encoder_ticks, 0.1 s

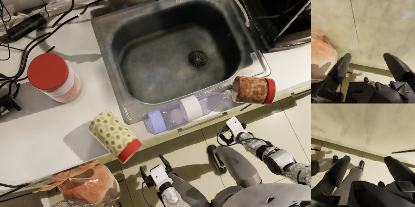R joints -17 -7 -6 81 -4 -4 3, 239 -173 -290, 53 -1 -85, 5 -100 4, 78. L joints 13 1 6 8 0 10 -11, 284 206 -134, 87 1 -49, 0 -100 -1, 78. Camera 271 193 841, 21 -12 -97, -51 -86 0
1853,1966,1983,2964,2001,2006,2086,78,2190,2065,2118,2134,2053,2161,1922,78

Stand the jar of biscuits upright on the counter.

1853,1966,1983,2964,2001,2006,2086,78,2244,2061,2142,2037,2021,2069,1906,78
